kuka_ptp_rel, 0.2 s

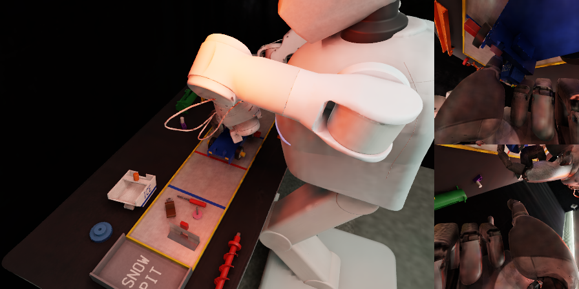R joints 88 -76 -31 115 -66 -41 -7, 428 -229 178, 39 66 -65, -87 49 -3, 50, tips -59 -63 199, -56 -124 200, -28 -77 96, -8 -81 90, 9 -89 81. L joints 106 3 -53 97 -48 -39 -33, 362 -134 59, -4 -33 -94, 99 -11 0, 33, tips -54 72 196, -53 116 196, -29 79 95, -10 81 92, 9 87 82. Camera 94 682 765, 27 -68 -68, -93 -36 0

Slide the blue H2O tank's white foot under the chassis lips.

R: GRIP(51.8)
L: PTP_REL {A1 -0.14, A2 0.16, A3 0.18, A4 -0.46, A5 0.25, A6 0.11, A7 -0.27}
L: GRIP(26.8)
